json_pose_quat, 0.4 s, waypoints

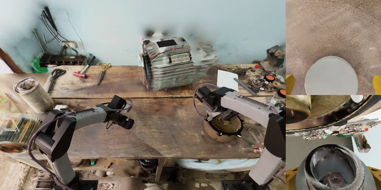R 356 -385 167, 36 -78 -50, 93 34 14, 67. L 356 195 30, 37 -21 -90, -50 -87 0, 93. Camera -114 58 820, 64 2 -76, 0 -100 -2
{"right": {"position": [0.356, -0.385, 0.167], "rotation": [0.440, 0.524, 0.691, -0.233], "gripper": 0.067}, "left": {"position": [0.356, 0.195, 0.030], "rotation": [0.056, 0.942, -0.253, 0.212], "gripper": 0.093}}

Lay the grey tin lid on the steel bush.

{"right": {"position": [0.364, -0.388, 0.174], "rotation": [0.491, 0.492, 0.666, -0.270], "gripper": 0.026}, "left": {"position": [0.352, 0.199, 0.020], "rotation": [0.050, 0.947, -0.251, 0.195], "gripper": 0.094}}
